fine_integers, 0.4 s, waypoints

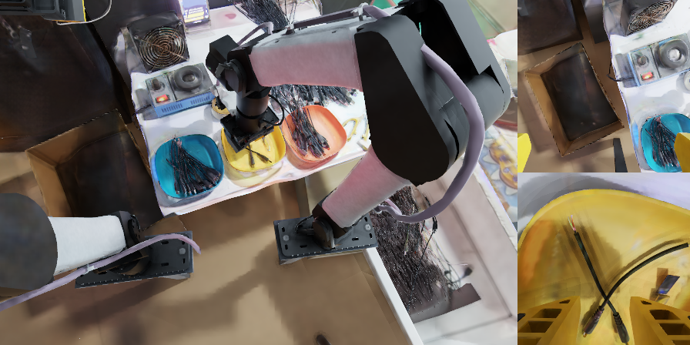R 224 -51 34, 3 1 -100, 47 -88 0, 33. L 272 236 315, 48 2 -88, -1 -100 -3, 94. Camera -79 9 567, 38 -13 -92, -14 -99 8
22388,-5051,3432,-30438,-7568,-518,3284,27229,23584,31546,-30190,273,-7715,9397

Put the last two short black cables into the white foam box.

21459,-5618,1418,-30555,-7589,150,3342,27238,23581,31568,-30185,271,-7731,9400
